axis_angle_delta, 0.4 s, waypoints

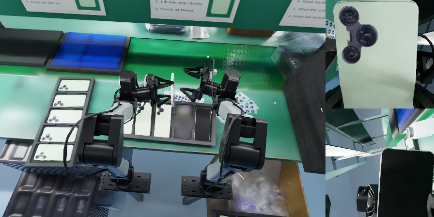R 375 -50 224, 36 93 -5, -21 3 -98, 98. L 339 10 199, 31 -94 -10, 29 -1 96, 70. Camera -126 16 832, 51 2 -86, 7 -100 1

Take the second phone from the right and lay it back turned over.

right position: -0.7 0.8 -0.7; rotation: -0.01 0.32 0.95 1.4; gripper: 9.8
left position: -0.4 -0.2 2.0; rotation: -0.24 -0.64 -0.73 5.3; gripper: 6.0
